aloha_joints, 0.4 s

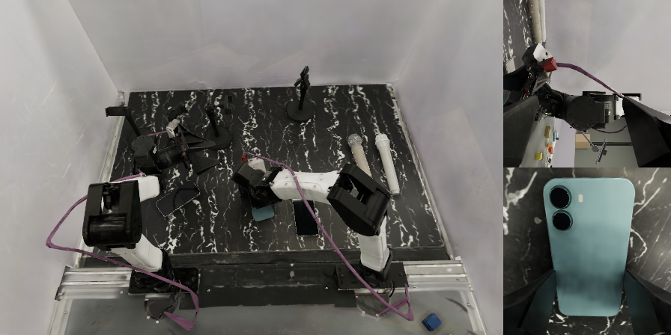R joints 56 112 72 -30 16 39, 245 15 18, 41 11 -90, 27 -96 1, 71. L joints 3 92 35 55 71 -90, 320 151 213, 38 -93 0, 2 1 100, 90. Camera -176 27 962, 51 1 -86, -2 -100 -2
[0.055, 1.611, 0.618, 0.967, 1.234, -1.578, 1.00, 0.976, 1.958, 1.253, -0.522, 0.281, 0.674, 0.78]

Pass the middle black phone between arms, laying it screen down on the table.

[0.055, 1.611, 0.618, 0.967, 1.234, -1.578, 1.00, 0.977, 1.961, 1.258, -0.525, 0.282, 0.677, 1.00]
